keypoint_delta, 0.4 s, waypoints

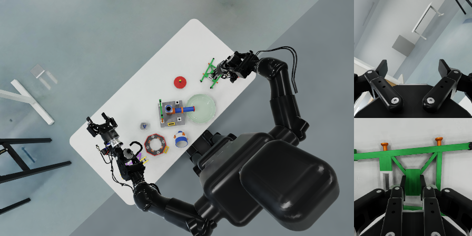R 236 1157 418, -22 97 13, 55 1 83, 23. L -426 910 107, -60 0 80, 45 83 34, 88. Camera 1173, -1 99 10, 100 1 0

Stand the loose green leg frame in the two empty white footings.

R465425457433461505408472465
